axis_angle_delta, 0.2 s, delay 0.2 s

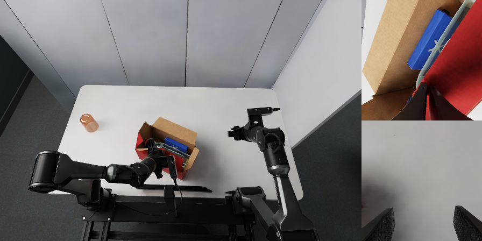R 228 -290 263, 55 3 -83, 7 -100 1, 60. L 171 45 159, 65 -24 -72, -76 -23 -61, 0. Camera -158 -40 978, 51 1 -86, 2 -100 0

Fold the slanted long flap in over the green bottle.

right position: 0.0 0.0 0.0; gripper: 6.0
left position: 1.5 -0.2 1.0; rotation: -0.48 0.23 0.85 4.3
